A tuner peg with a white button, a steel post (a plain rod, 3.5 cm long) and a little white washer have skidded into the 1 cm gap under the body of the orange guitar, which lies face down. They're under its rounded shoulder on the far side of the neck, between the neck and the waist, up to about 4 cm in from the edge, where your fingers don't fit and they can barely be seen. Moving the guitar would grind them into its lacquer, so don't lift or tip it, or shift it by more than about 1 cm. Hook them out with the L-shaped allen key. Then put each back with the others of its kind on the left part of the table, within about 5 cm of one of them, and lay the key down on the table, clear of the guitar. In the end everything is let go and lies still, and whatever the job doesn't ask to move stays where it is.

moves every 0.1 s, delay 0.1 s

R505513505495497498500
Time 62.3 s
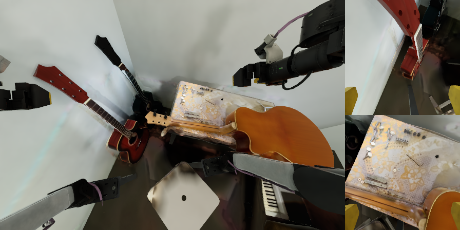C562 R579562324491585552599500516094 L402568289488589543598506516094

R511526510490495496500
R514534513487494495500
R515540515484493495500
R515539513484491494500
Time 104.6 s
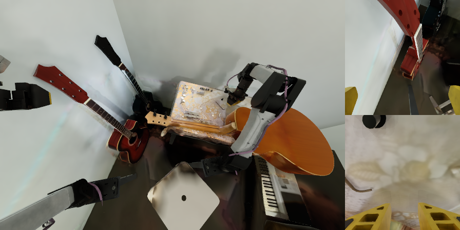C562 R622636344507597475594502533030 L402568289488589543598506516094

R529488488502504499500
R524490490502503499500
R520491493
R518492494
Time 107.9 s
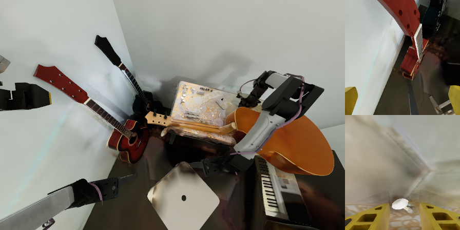C562 R640639337507597478596499526030 L402568289488589543598506516094

R497507494
R497507495
R497506495
R497506496
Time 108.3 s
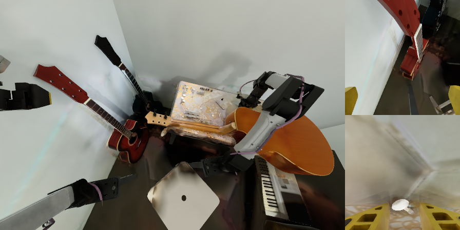C562 R640640337507597478596499526030 L402568289488589543598506516094

R497506496
R497505496
R498504497
R499503498
R499502499
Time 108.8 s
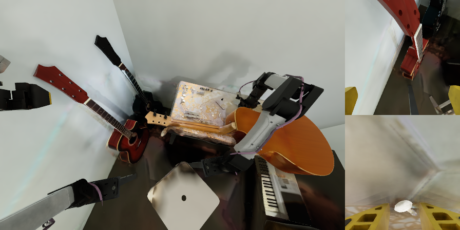C562 R639640336506597476597500526030 L402568289488589543598506516094

R499502499
hold
hold
hold
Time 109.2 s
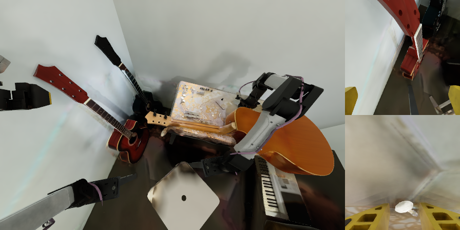C562 R639641336506597476597500526030 L402568289488589543598506516094

hold
R500501500500500500478
R500501500500500500478
R500501500500500500488
R500500500500500500492
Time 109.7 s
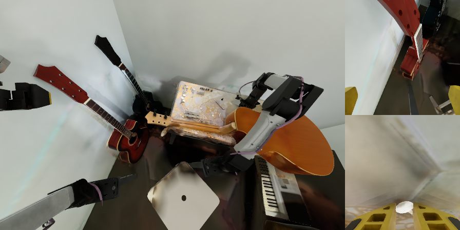C562 R639641336506597476597500526016 L402568289488589543598506516094

R500500500500500500492
R500500500500500500492
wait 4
R488483504
R477466507
R464465508500498500490
R454467510501495500490
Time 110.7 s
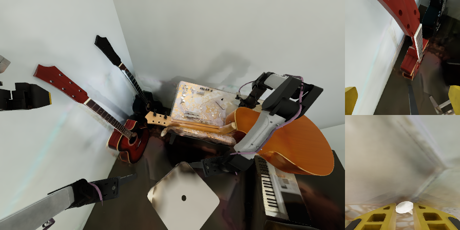C562 R636639336506596474597501526016 L402568289488589543598506516094

R450472508502494499490
R450477505502495499490
R451482504502497500490
R453485506503497500490
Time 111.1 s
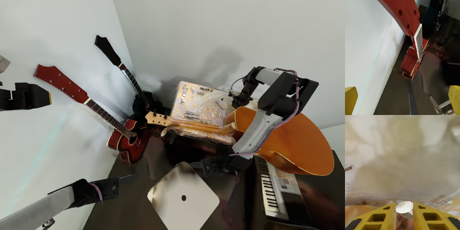C562 R621635338508596473594501533016 L402568289488589543598506516094

R453486507504497500490
R452486509505497500490
R453485510505497499490
R453485511506497500490
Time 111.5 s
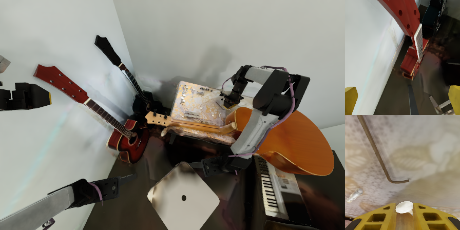C562 R606635339510596472592502538016 L402568289488589543598506516094

R452486510505497500490
R453486509505498500490
R452486508505498500490
R451486507504498501490
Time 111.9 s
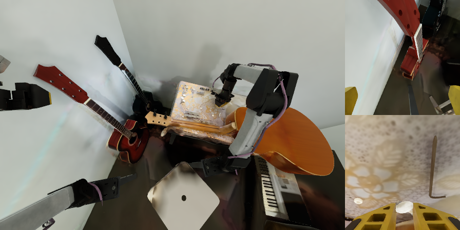C562 R592635341512596474590500543016 L402568289488589543598506516094

R452486506504497501490
R452486506504497501490
R451486507503497501490
R451486507503497501490
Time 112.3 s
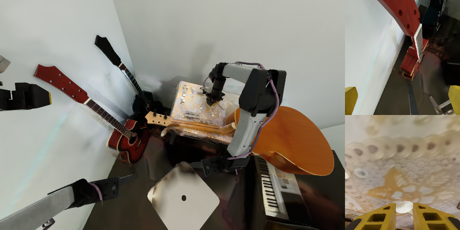C562 R577635343514596477588499548016 L402568289488589543598506516094

R451489506502497501490
R452495502499498501490
R452498501498498501490
R452498500498498501490
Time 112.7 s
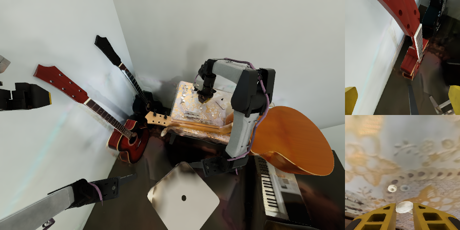C562 R562633346514597481585498552016 L402568289488589543598506516094

R452496500498497500490
R452495500498497500490
R456499499498498500490
R463502496497499500490
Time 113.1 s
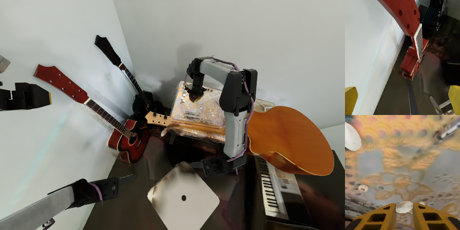C562 R548633348515597482582497557016 L402568289488589543598506516094

R470504495497499500490
R476503496
R479501497
R485498496
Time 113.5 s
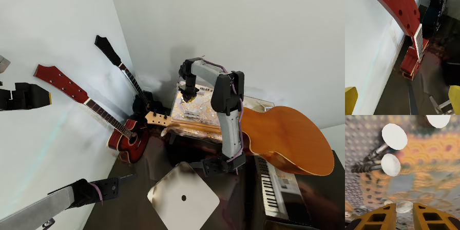C562 R540636348516597481582498558016 L402568289488589543598506516094

R489500495
R492502494
R493505495
R492508494
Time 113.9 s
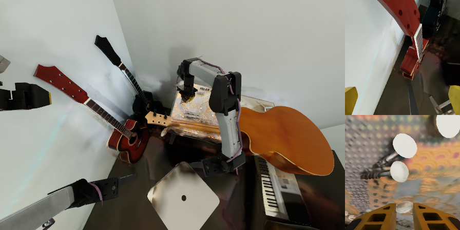C562 R539636348516597481582498557016 L402568289488589543598506516094

R492511494
R491511495
R491508497
R492505498
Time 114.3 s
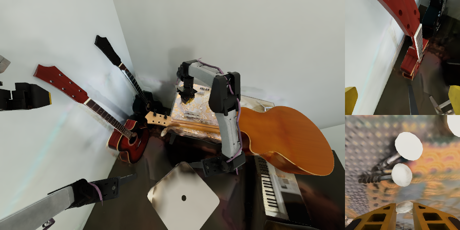C562 R539639347516597480582498557016 L402568289488589543598506516094

R492504497
R493503497
R493502496
R493502497
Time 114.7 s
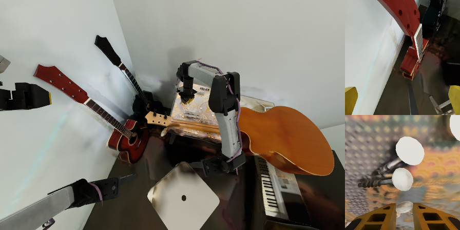C562 R539639347516597480582498557016 L402568289488589543598506516094

R494502497
R496501498
hold
hold
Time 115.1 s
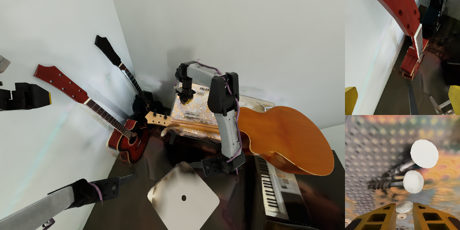C562 R537640346515597480582499557016 L402568289488589543598506516094

hold
hold
R500500500500500500514
R500500500500500500510
R500500500500500500507
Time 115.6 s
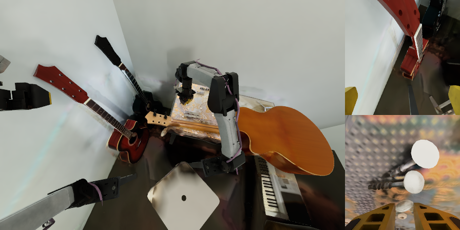C562 R537640346515597480582499557027 L402568289488589543598506516094

hold
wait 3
R513484498500501500500
R525467496499502500500
R538468491499505499500
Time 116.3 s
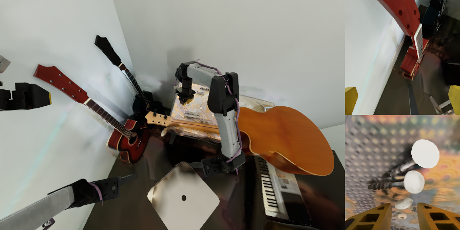C562 R538640345516596478582499557026 L402568289488589543598506516094

R547468490500507500500
R551472488501507500500
R534478495503504501500
R531484497503503500500
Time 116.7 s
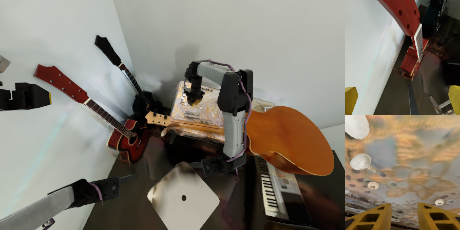C562 R553635341515595472588501548026 L402568289488589543598506516094

R533487497504504500500
R541488493503505500500
R533485498504504500500
R535484500505504500500
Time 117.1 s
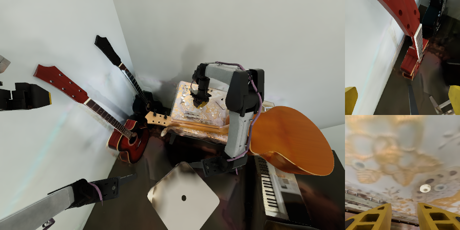C562 R563636337512594468591502542026 L402568289488589543598506516094

R536486498505503499500
R543487492504504499500
R535486496504502499500
R537486498505503498500
